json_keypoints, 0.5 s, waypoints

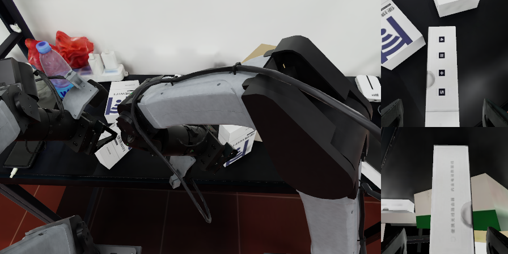R 238 -40 96, 43 -61 -66, 81 59 -2, 70. L 254 232 122, 55 -37 -75, -55 -83 0, 70. Camera -83 -2 555, 62 6 -78, 5 -100 -3
{"right": {"points": [186.1, 33.2, 175.2, 201.4, -66.9, 96.7, 274.0, -13.9, 94.7]}, "left": {"points": [187.5, 275.8, 211.2, 229.2, 194.2, 121.6, 279.0, 268.8, 121.8]}}

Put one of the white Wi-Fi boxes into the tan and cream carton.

{"right": {"points": [196.6, 15.1, 180.1, 216.0, -81.4, 99.1, 285.1, -30.0, 100.2]}, "left": {"points": [187.7, 277.1, 211.1, 228.9, 194.8, 121.8, 279.0, 269.7, 121.5]}}
